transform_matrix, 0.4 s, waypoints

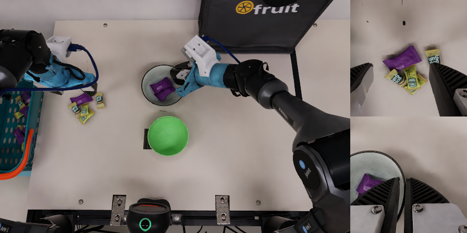R 429 -23 202, 39 66 -65, 76 -63 -18, 7. L 365 261 208, 4 0 -100, -5 -100 0, 71. Camera 109 -25 847, 27 1 -96, 0 -100 -1
right matrix: 0.522 0.760 0.388 0.429 0.423 -0.626 0.655 -0.023 0.740 -0.178 -0.648 0.202; gripper: 0.007
left matrix: 0.998 -0.048 0.040 0.365 -0.048 -0.999 0.000 0.261 0.040 -0.002 -0.999 0.208; gripper: 0.071

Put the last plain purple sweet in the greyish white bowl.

right gripper: 0.000
left matrix: 0.924 0.382 0.002 0.364 0.382 -0.924 -0.002 0.263 0.001 0.003 -1.000 0.166; gripper: 0.072
